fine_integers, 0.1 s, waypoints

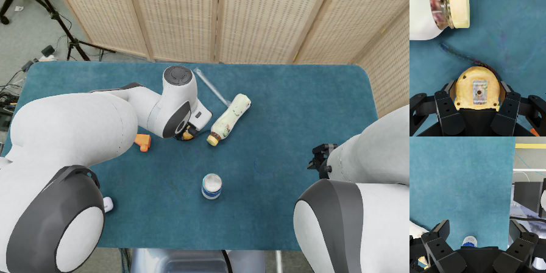R 329 -256 317, 1 -2 -100, -100 -1 -1, 85. L 583 54 27, -1 0 -100, -80 60 1, 60. Camera 228 -19 855, 37 1 -93, 3 -100 0
32924,-25589,31674,22305,-22001,313,8494,58333,5380,2702,14112,-28014,-63,6037

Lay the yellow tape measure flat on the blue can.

32924,-25589,31674,22305,-22000,313,8493,57559,6427,3099,14095,-28033,-63,2029
